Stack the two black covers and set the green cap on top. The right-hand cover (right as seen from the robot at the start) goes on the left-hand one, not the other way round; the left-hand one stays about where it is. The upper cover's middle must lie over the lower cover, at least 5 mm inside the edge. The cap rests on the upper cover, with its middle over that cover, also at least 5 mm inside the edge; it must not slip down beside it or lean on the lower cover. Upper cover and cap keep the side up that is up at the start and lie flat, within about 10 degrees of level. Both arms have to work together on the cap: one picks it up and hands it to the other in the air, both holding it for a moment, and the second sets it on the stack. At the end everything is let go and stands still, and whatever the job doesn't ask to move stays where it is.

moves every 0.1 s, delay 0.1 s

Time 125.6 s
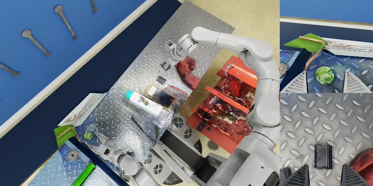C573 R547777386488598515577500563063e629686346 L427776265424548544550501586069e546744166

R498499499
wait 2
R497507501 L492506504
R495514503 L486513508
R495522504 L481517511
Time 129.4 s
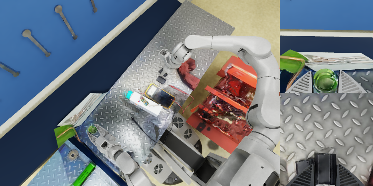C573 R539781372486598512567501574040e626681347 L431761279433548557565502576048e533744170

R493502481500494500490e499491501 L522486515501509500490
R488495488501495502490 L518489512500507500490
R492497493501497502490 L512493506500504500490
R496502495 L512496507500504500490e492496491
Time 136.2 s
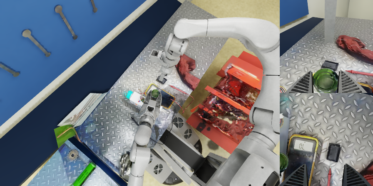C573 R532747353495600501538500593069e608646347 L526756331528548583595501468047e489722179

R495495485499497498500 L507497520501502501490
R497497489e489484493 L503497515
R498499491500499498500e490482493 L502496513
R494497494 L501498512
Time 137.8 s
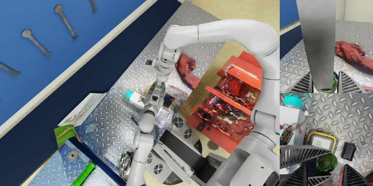C573 R527744341499600499531501595069e599634341 L532755344530548583594501465047e489724193

R500501502 L497500501
hold
hold
hold
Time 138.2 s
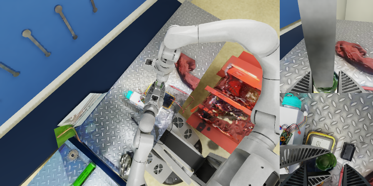C573 R527745341499600499532501595069e599634341 L531755344530548583594502465047e489724194

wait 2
R501510501
R501518501
R502518500
R502515499
R501513499e497500499
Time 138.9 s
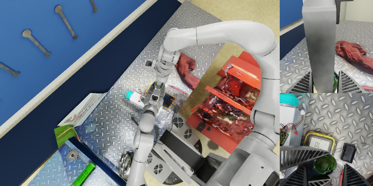C573 R527750342499600500532501595069e599636342 L531755344529548583594502466047e489724194

R501512499e496499498
R499508501
R500506501
R501507500
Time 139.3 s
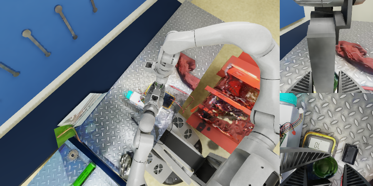C573 R527754342498600499532501595069e598637342 L531755344529548583594502466047e489724194

R501507500
R501507500
R501507500
R501506500
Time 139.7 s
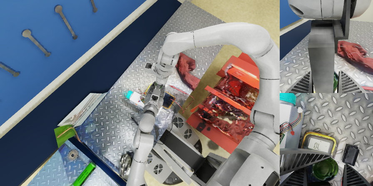C573 R527756342498600499532501595069e598638342 L531755344529548583594502466047e489724194

R501504500500500499470
R501502500501500499470e498497498
R502501500500500500489
R502500501500500500490
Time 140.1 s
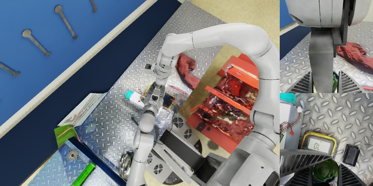C573 R527757341499600500532501595049e597638342 L531755344529548583594502466047e489724194

R502501501500500500490
R502501501500500499490
R501500501
R501500500
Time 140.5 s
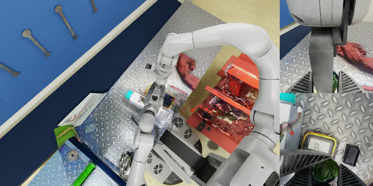C573 R527757341499600499532501595049e597638342 L531755344529548583594502466047e489724194

R501501500
R501501501
R501500501
R501501500 L500500500500500500525
R501501500 L500500500500500500525
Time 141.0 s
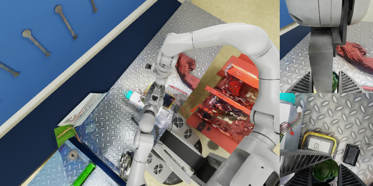C573 R527757342499600499532501595049e597638342 L531755344529548583594502466051e489724194

L500500500500500500516
hold
hold
hold
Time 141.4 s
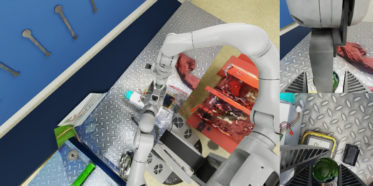C573 R527757342499600500532501595049e597638342 L531755344529548583594502466070e489724193

hold
R504502510 L497495492
R507505521 L494490484
R510511526 L495491474
R510515525 L495490469
R509515520 L497493473
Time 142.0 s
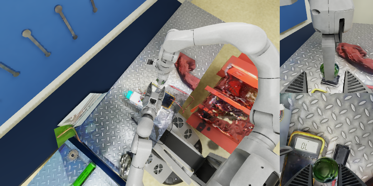C573 R531760351500600501531500595049e599642344 L527749338528547584594503466070e488723188

R507520516 L497494472
R507526516 L496490469
R506523512 L498494474e494487477
R502523507e501509502 L499497478e494486481
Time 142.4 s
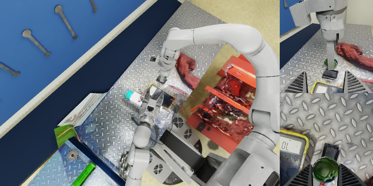C573 R535769359500600500531500595049e601649346 L525743328529547583594503466070e487720178

R499526505e499511502 L493493481
R499526504 L499498487
R498524500 L504504493
R497514499 L504504497e495492498
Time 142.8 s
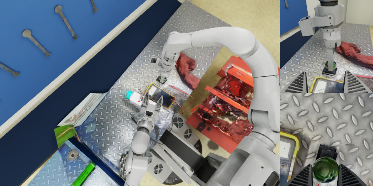C573 R536779361500600500532500595049e601654347 L523741322528547583594503466070e486716172

R497506500 L504503497e494490498
R497502501 L500502499
R496502501 L502502499
R496501501501500501520 L502501499
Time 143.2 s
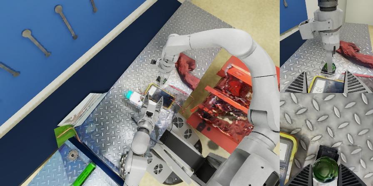C573 R537783360500600499532501595049e600656347 L523741322529548583594503466070e484714172

R497500500501500501520 L502501499
R497500499500500501515 Le495492499
R497499500 Le495492499
R497499501 L497499501
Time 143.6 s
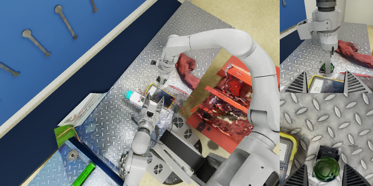C573 R536783360500600500531500595069e600656347 L524742321529548583594502465070e484713172

R498499501
R498499501
hold
R499489500
